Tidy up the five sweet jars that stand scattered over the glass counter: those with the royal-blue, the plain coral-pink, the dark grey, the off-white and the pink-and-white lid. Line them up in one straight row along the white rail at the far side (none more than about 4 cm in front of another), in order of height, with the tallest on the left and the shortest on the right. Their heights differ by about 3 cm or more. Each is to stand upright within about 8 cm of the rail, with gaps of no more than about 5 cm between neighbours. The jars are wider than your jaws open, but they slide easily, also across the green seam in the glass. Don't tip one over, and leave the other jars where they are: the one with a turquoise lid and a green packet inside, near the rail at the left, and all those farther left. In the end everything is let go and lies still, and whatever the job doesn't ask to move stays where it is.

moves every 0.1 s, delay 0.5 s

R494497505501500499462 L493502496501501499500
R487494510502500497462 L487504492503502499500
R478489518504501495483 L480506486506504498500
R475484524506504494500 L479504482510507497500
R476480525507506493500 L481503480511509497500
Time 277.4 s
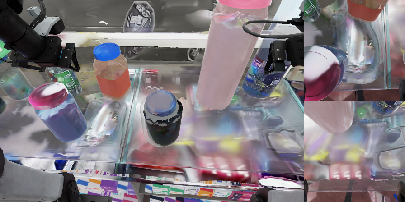C547 R579564335505589545600497495098 L433567348504591542599502488098

R477480525508508493500 L485505482512511497500
R476480526510509492500 L487507485513513498500
R475481527510509492500 L487508486513513498500
R486484519508509494500 L495502492511512498500
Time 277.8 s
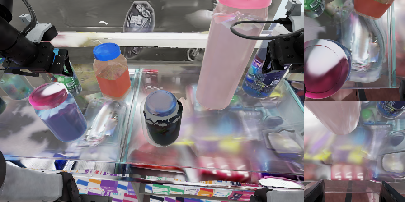C547 R572563338505589546600495500061 L426570345504591542600501490098

R486485520509510494500 L496502494512512499500
R480485522511509494500 L494505493513511499500
R472485526512508493500 L490509490514510499500
R483487519510508495500 L495504496513510500500
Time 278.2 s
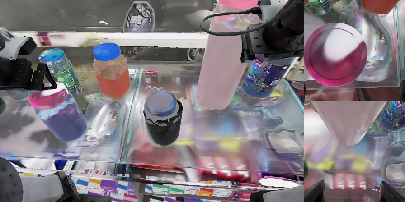C547 R561560346511586551599488500061 L417574337507587549599499488098

R484489520511510494500 L497505498514511500500
R480489523513510494500 L495508497515510500500
R472490527514510493500 L492513494516510499500
R483492520511509495500 L496507499513509500500
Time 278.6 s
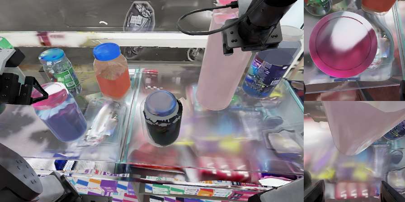C547 R552558352518581555598481496061 L412578333512583555599497484098

R484494522512510495500 L497511501515510500500
R482494525514510495500 L497516501516509499500
R474498529515510495500 L494523500517509498500
R484499521511509496500 L497514503515508499500
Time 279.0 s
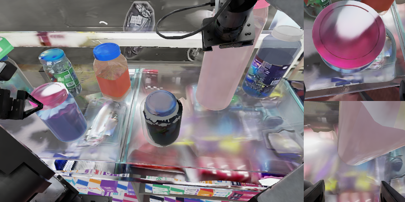C547 R543558358525576560597475491061 L409583329516577561598496479098

R488500523512510496500 L498515505517508500500
R488499528515510496500 L498519507519508500500
R482505533516510496500 L498527507520509498500
R488505522511508496500 L499516507516507499500
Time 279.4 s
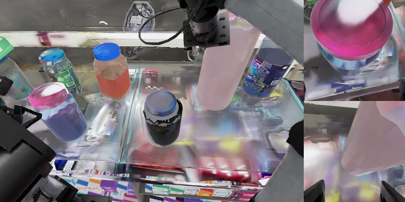C547 R535559366533569565594471483061 L407590327523570567596495473098

R493507523511509496500 L499514509517506500500
R494505527514510497500 L498516512519505501500
R493513532514511496500 L500525513519506498500
R495511523510509496500 L500514510516504498500
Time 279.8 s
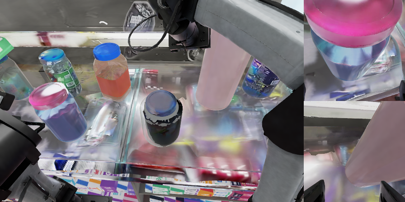C547 R528563374540561569592470474061 L406599328530561573594495466098

R499512522510509497500 L500507509514502499500
R501509525513510499500 L499504510513501501500
R502516530514511498500 L501508510512501499500
R503515521509509497500 L501504507510501499500
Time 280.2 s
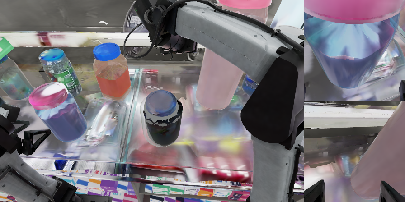C547 R525569383546553571589470465061 L406608330537551578591497458098

R509518520509510497500 L501498506508500499500
R514517523511512499500 L500494505507500501500
R518525527511513498500 L500494504505500500500
R516523520507511497500 L500495504505500500500
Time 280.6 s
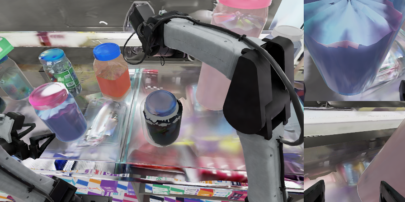C547 R522576391552546572586472456061 L406613332541543581589500455098

R517523517507511498500 L500495504504499499500
R518520518510512499500 L500496503503499499500
R522525522512513500500 L501497502
R519520516509511499500
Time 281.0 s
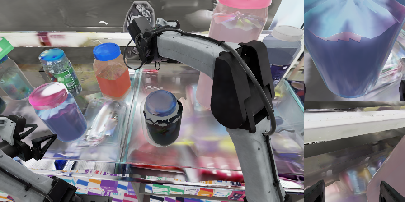C547 R522583399557539572582476448061 L406615332541539582589502454098

R522521513508511499500
R523521514510511500500
R527529516510512500500
R524526510506510498500
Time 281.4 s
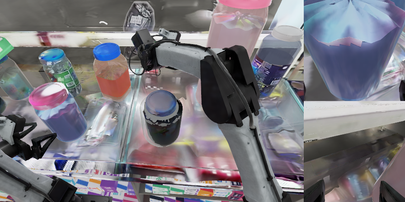C547 R525593405563534569577479440061 L406614333541537583589503455098

R524528507505510498500
R522524506506510499500
R523526505506510499500
R523525505505509499500
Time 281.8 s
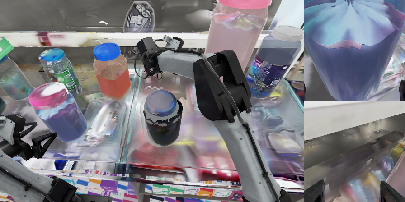C547 R530600410568529567572486432061 L406613333541536584589503455098

R520518505505508499500
R515511502504506499500
R513510502504506499500
R513509501504506499500
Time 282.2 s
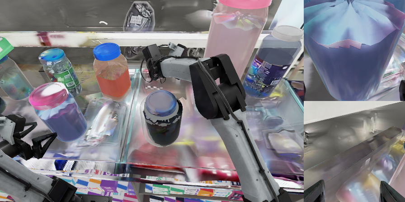C547 R535608413573527563567490427061 L406613333541536584589503455098

R514511502504506498500
R514511502504506499500
R514510501503505498500
R514510501503505498500
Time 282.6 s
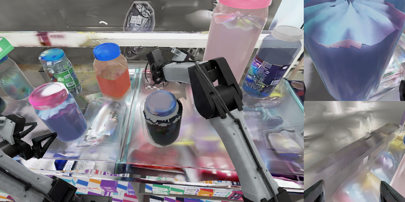C547 R539614415576525560564492423061 L406613333541536584589503455098

R513510500501505498500
R512511498499505497500
R510510498500504497500
R508504500502504498500
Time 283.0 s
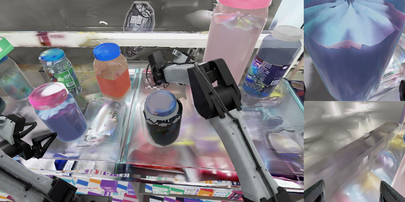C547 R541616416577524560562495422061 L406613333541536584589503455098

R509502499501504498500
R509503499500504498500
R507502500501503499500
R504499501
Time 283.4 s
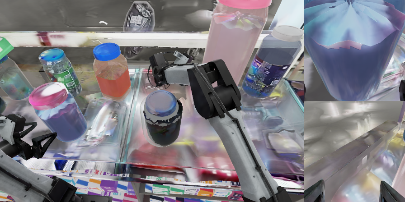C547 R542618416578523559561496421061 L406613333541536584589503455098

R501496502
R499496502
R499497502
hold
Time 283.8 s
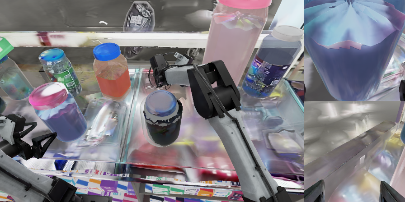C547 R544619415579523557559494420061 L406613333541536584589503455098

hold
hold
R505503500499501500500
R511506501
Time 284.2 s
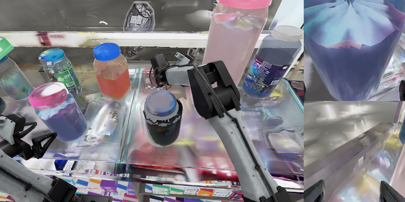C547 R545619416580522556558495419061 L406613333541536584589503455098

R520510501498503499500
R527515500496504498500
R527519498493505497500
R524521496492504497500
R521517494494504498500
R521511493496504499500
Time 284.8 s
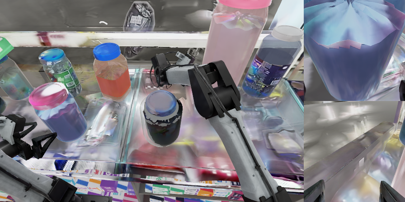C547 R546618417580521556557498418061 L406613333541536584589503455098

R527509488496506499500
R532509484496508499500
R537508478496510500500
R540504473498511501500
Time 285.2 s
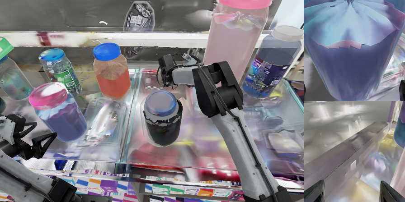C547 R554622417583522551553495415061 L406613333541536584589503455098

R541499470501513501500
R542492468503513502500
R540485467506514503500
R539483466506514502500
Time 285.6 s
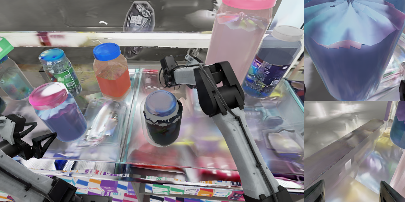C547 R558624415585523548550492414060 L406613333541536584589503455098

R536483465507514502500
R534484464507513502500
R532485463507513502500
R531485462507513502500
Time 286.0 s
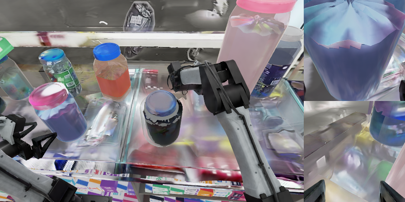C547 R569629406589526536541486410060 L406613333541536584589503455098

R529486463507513502500
R525487466507512502500
R521488471507510503500
R516489475506508503500
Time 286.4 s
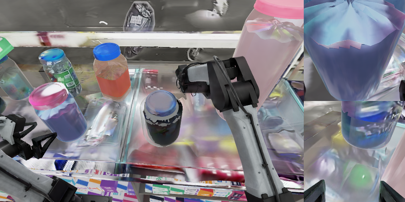C547 R579629396593528525529486405060 L406613333541536584589503455098

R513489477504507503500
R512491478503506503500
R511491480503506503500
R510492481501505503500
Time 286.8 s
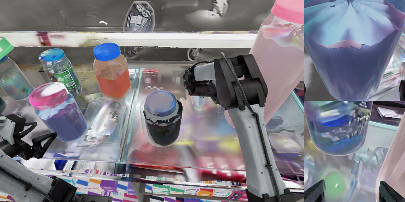C547 R587628386595528514518487402060 L406613333541536584589503455098

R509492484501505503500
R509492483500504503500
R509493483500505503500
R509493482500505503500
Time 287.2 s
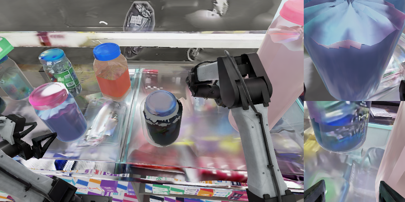C547 R590627382596527510513491401060 L406613333541536584589503455098

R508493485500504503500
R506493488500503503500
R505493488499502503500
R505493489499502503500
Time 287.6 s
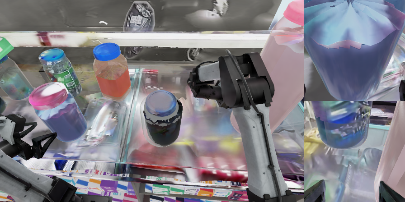C547 R591626379596527508511492401060 L406613333541536584589503455098

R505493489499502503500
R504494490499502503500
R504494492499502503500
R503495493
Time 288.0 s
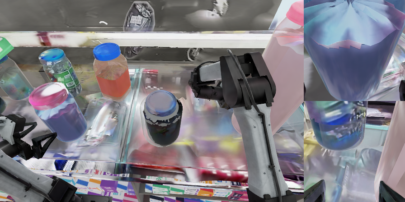C547 R592626378596527507509493401060 L406613333541536584589503455098

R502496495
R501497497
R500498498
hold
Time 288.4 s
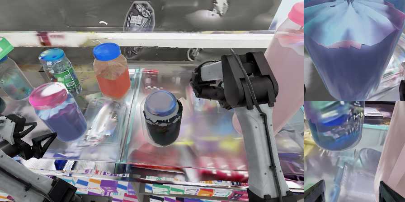C547 R593626377596529506508493401060 L406613333541536584589503455098

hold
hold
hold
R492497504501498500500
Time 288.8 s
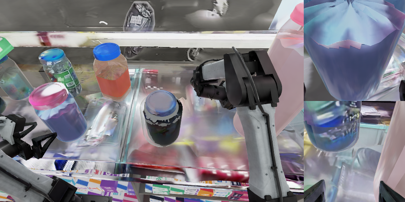C547 R593625375595531505507493400060 L406613333541536584589503455098

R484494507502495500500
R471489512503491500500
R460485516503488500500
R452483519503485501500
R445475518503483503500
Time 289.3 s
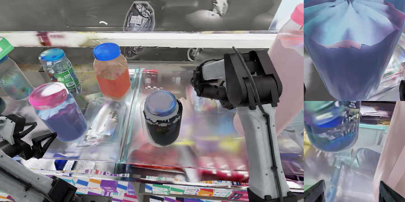C547 R593625375595531504507492401060 L406613333541536584589503455098

R442467514502482506500
R443457503499482511538
R446453494496483515538
R446457484494483516517
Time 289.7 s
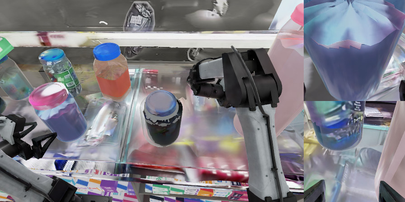C547 R587621377595531510513494401060 L406613333541536584589503455098

R444465477494482516500
R445478477494483514500
R450487478494485512500
R454492479495486510500
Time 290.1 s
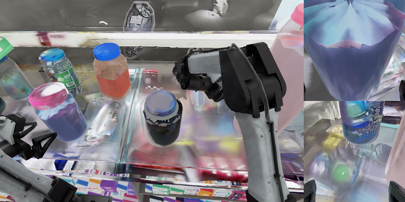C547 R571609379589538527529499404089 L406613333541536584589503455098

R465498486496490507500
R465496485497490507500
R463494483498489507500
R457490478499487508500
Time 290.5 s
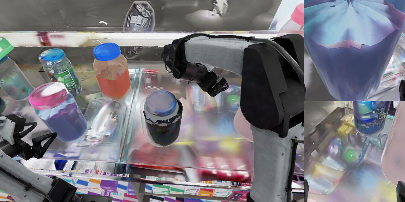C547 R556594371576552538544502410097 L406613333541536584589503455098

R465492484500490506500
R466494483500491506500
R463496481499490507500
R457494476499488508500
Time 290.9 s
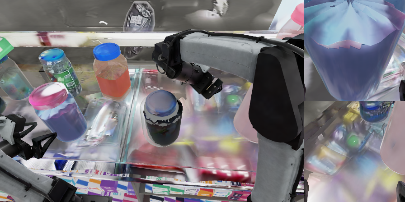C547 R547592365568559543552502415097 L406613333541536584589503455098

R465495482500491507500
R466496482500491507500
R463497479499491507500
R457496474499489508500
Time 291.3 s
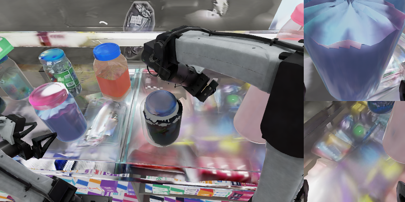C547 R538588358560564549560504420097 L406613333541536584589503455098

R464496481500491507500
R464496482500492508500
R461497479499491508500
R454496475499489509500
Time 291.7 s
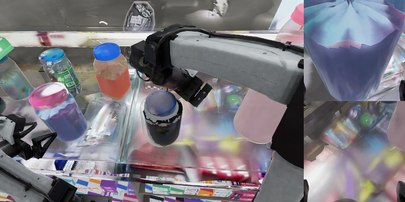C547 R528586351551568553567506426097 L406613333541536584589503455098

R462494482500492509500
R462497482500493508500
R459501479499492508500
R452505474498490508500
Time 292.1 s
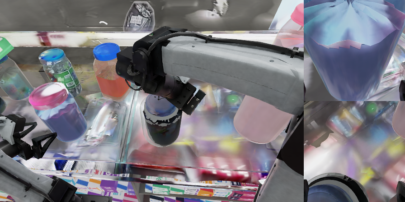C547 R520585343544571555573507432097 L406613333541536584589503455098

R461505481498493506500
R463514484496495504500
R462524484494495501500
R456532480492494500500
